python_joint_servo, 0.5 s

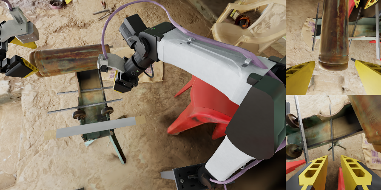R joints 28 107 89 -53 -29 -46, 336 -42 848, 3 57 -82, 98 -16 -8, 29. L joints -5 117 124 -86 28 73, 411 197 925, 12 -48 -87, -98 -18 -4, 93. Camera 55 -50 1278, 46 -15 -88, -17 -98 8
right.servo_j([0.491, 1.870, 1.559, -0.918, -0.506, -0.805])
right.gripper.move(0.029)
left.servo_j([-0.087, 2.050, 2.166, -1.498, 0.483, 1.266])
left.gripper.move(0.093)

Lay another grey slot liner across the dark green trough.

right.servo_j([0.523, 1.953, 1.602, -0.924, -0.504, -0.800])
right.gripper.move(0.030)
left.servo_j([-0.087, 2.050, 2.166, -1.498, 0.483, 1.267])
left.gripper.move(0.094)
